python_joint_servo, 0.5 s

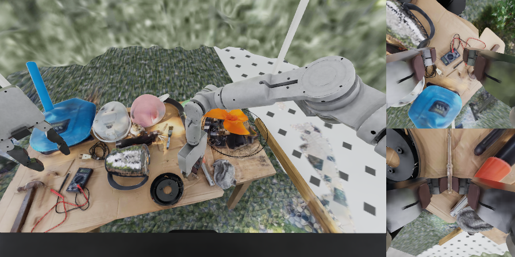R joints -8 110 130 42 -56 54 -1, 436 -1 711, 0 0 -100, 80 -60 0, 18. L joints 10 38 -38 -88 -96 122 93, 391 545 946, -14 -16 -98, -72 69 -1, 83. Torso joints 300. Base. Head 0 50. Camera 62 -2 1522, 64 0 -76, 0 -100 0
right.servo_j([-0.143, 1.923, 2.267, 0.730, -0.969, 0.949, -0.022])
right.gripper.move(0.018)
left.servo_j([0.177, 0.659, -0.671, -1.539, -1.669, 2.125, 1.629])
left.gripper.move(0.083)
torso.move(0.300)
base.move(0.000, 0.000, 0.000)
head.move(0.000, 0.873)

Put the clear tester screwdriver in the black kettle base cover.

right.servo_j([-0.128, 1.918, 2.279, 0.743, -0.976, 0.959, -0.016])
left.gripper.move(0.082)
head.move(0.002, 0.874)
